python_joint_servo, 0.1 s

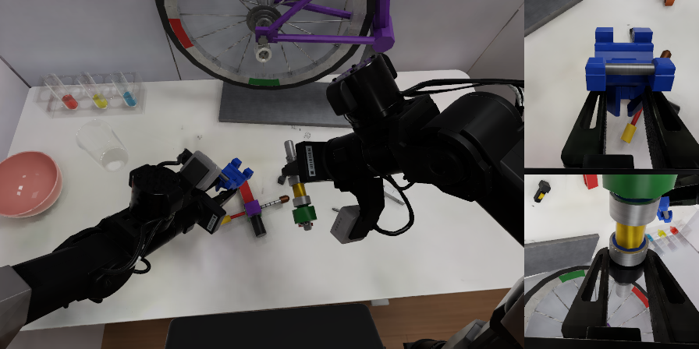R joints 37 106 -115 63 16 -148, 292 -69 255, 24 53 -81, -20 85 49, 26. L joints -41 98 -49 -18 -2 6, 320 49 151, 59 -60 -53, -73 -69 -3, 30. Camera 87 -3 696, 42 -3 -91, -7 -100 0
right.servo_j([0.638, 1.857, -2.002, 1.108, 0.272, -2.576])
right.gripper.move(0.026)
left.servo_j([-0.715, 1.703, -0.849, -0.323, -0.037, 0.110])
left.gripper.move(0.030)

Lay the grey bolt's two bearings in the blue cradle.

right.servo_j([0.693, 1.841, -1.913, 1.013, 0.226, -2.572])
right.gripper.move(0.000)
left.servo_j([-0.737, 1.712, -0.816, -0.453, -0.266, 0.307])
left.gripper.move(0.000)
